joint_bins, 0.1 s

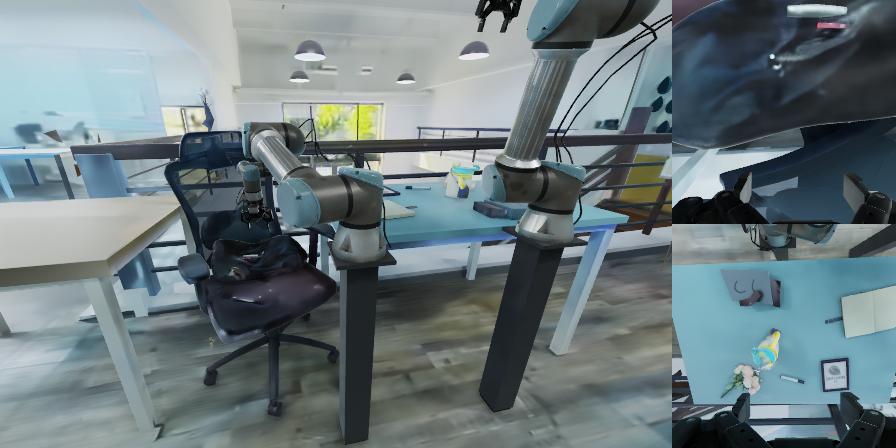R joints 74 -104 54 -57 -87 -15, 350 -262 664, 29 -3 -96, 2 100 -3, 87. L joints 108 -17 41 53 95 201, 655 646 -136, 24 0 -97, 5 100 1, 88. Camera -661 506 350, 92 -18 -34, -19 -98 0

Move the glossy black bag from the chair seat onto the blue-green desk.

128 128 128 128 128 128 255 128 128 127 128 128 125 255
